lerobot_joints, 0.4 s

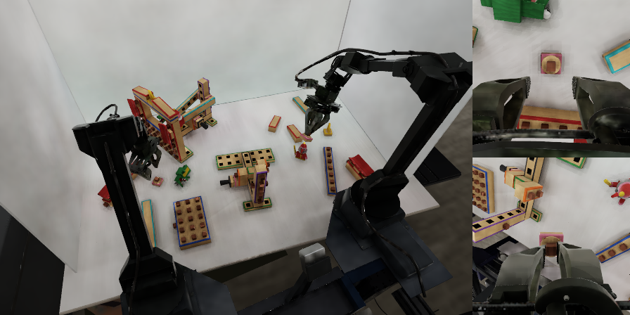R joints -14 -1 30 26 80 -34, 270 -255 222, -18 47 -86, 14 -86 -49, 12. L joints -6 32 8 -1 50 -59, 435 247 66, 0 0 -100, -80 60 0, 50. Camera -220 190 828, 60 -24 -76, -38 -92 -1
{"right_j1.pos": -14.2, "right_j2.pos": -1.4, "right_j3.pos": 29.8, "right_j4.pos": 25.9, "right_j5.pos": 79.6, "right_j6.pos": -34.0, "right_grip.pos": 18, "left_j1.pos": -5.8, "left_j2.pos": 32.1, "left_j3.pos": 8.4, "left_j4.pos": -1.4, "left_j5.pos": 49.6, "left_j6.pos": -58.7, "left_grip.pos": 73}

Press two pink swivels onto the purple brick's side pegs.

{"right_j1.pos": -31.5, "right_j2.pos": 11.2, "right_j3.pos": 54.6, "right_j4.pos": 52.4, "right_j5.pos": 81.8, "right_j6.pos": -82.4, "right_grip.pos": 0, "left_j1.pos": -6.3, "left_j2.pos": 31.9, "left_j3.pos": 8.5, "left_j4.pos": -1.1, "left_j5.pos": 49.9, "left_j6.pos": -58.9, "left_grip.pos": 74}
